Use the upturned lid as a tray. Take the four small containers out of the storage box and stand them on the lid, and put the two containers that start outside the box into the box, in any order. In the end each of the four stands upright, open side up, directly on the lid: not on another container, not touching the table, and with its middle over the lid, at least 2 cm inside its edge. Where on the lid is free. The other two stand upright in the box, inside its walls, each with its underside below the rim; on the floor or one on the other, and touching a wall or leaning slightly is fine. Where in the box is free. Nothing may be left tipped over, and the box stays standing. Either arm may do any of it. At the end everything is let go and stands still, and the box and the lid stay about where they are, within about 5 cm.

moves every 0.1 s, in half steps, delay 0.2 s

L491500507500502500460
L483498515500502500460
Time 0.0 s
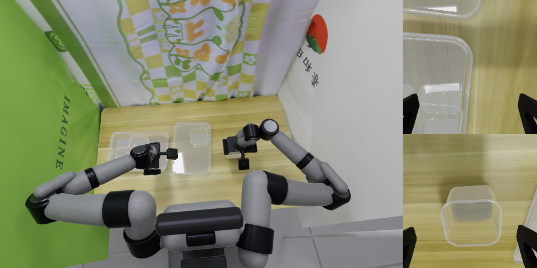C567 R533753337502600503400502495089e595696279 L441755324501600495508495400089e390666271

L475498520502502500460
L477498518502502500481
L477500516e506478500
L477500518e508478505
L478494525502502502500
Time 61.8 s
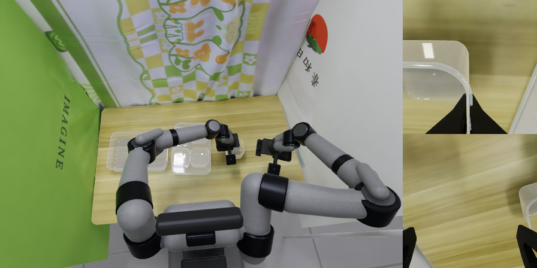C567 R565746328499600500402499522089e593647265 L521770347501600499401501490002e443685316

L494428504
L494436504
L494442504
L494468504
L496488504
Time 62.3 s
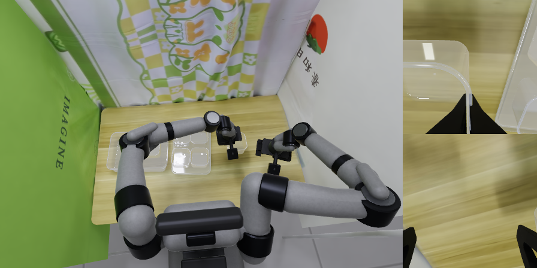C567 R565746328499600500402499522089e593647265 L521753348501600499401501489001e440677316

L494500500
L494500500
L494502500
hold
hold
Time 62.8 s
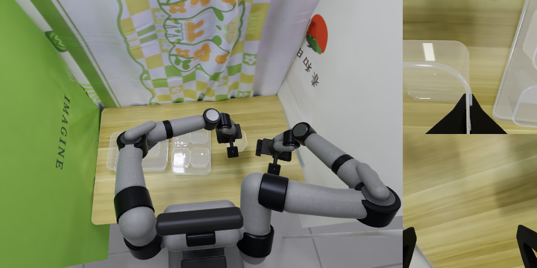C567 R565746328499600500402499522089e593647265 L520751348501600500401501489002e439675316

hold
L488500499500496500499
L476500498500490500499
L468500500500488500499
L472502500500492502499
L476500500500492500499
L474500498500492498499
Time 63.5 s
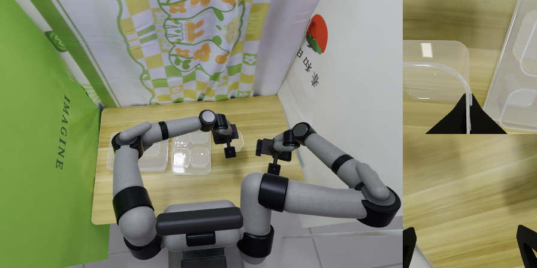C567 R565746328499600500402499522089e593647265 L515752348500600500402500482002e435675315

L470502498500490498499
L466502500502488500499
L472500500502490500499
L474500500500492500499
L472500500500490500499
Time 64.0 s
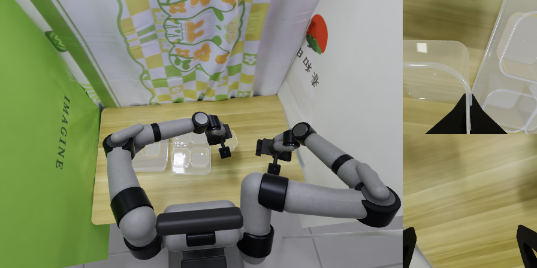C567 R565746328499600500402499522089e593647265 L509752347500600500403500474002e429673312

L470500500500490500499
L470500498500490498499
L474500500502490498499
L472502500502490500499
L472500500500490500499
